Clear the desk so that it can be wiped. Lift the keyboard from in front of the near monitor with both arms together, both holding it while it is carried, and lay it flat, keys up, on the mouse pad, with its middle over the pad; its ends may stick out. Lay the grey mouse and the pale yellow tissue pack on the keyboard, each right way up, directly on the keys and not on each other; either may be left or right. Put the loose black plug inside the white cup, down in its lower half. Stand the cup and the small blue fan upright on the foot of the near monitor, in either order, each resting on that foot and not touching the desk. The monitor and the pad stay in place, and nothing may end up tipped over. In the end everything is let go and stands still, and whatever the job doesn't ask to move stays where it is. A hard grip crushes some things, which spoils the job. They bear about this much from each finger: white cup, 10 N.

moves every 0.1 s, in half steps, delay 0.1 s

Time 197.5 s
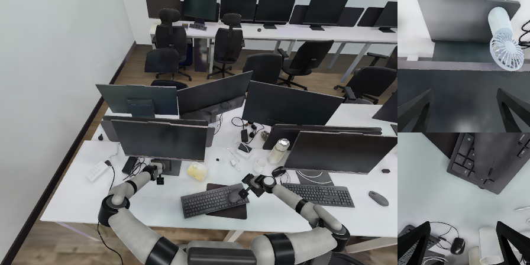C550 R593762358515598511436501577082e623669281 L458751395498574567400499498076e440661296

L688598527487508502500e564576594
L698598510485506498500e570584584
L690584498486502496500e570582569
L655566485488502497500e561568550
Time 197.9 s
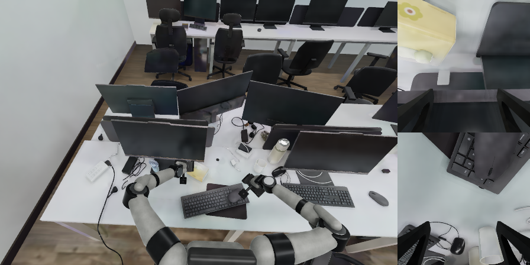C550 R593761358515598511436501577082e623669281 L498768400501579561400499503076e452674313

L597544485490500496500e541546528
L539520494e519520512
L493508503
L487502506
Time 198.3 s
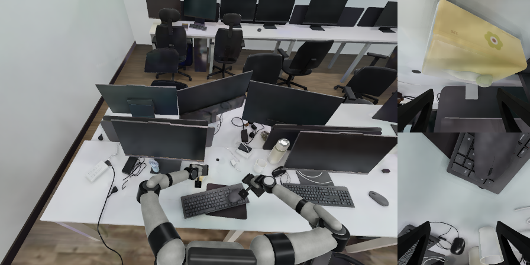C550 R593761358515598511436501577082e623669281 L512774398504582558400502504076e459682318

L491502504
L492502502
L492502502
L493502503
L493502503
